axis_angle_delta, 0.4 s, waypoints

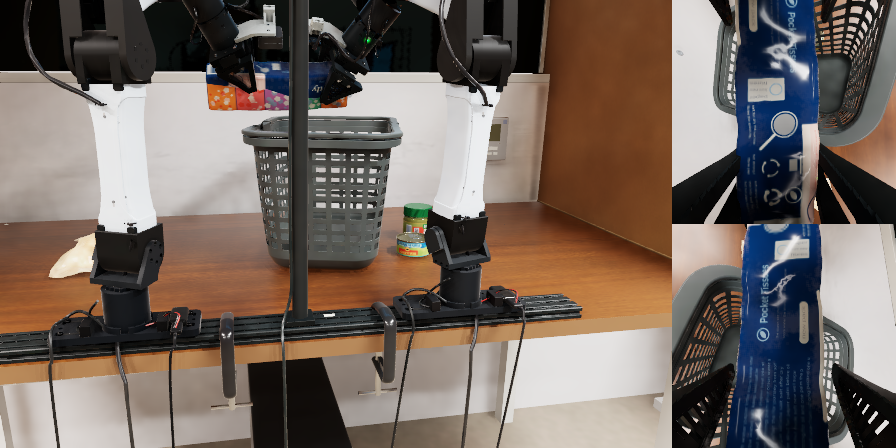R 316 -82 361, 44 53 -73, 86 -2 51, 97. L 313 56 367, 44 -45 -77, -86 4 -51, 49. Camera -757 84 378, 95 -17 -26, -17 -98 0

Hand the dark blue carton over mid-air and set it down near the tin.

right position: -0.3 -0.2 0.1; rotation: 0.81 0.08 -0.58 0.9; gripper: 5.5
left gripper: 0.9
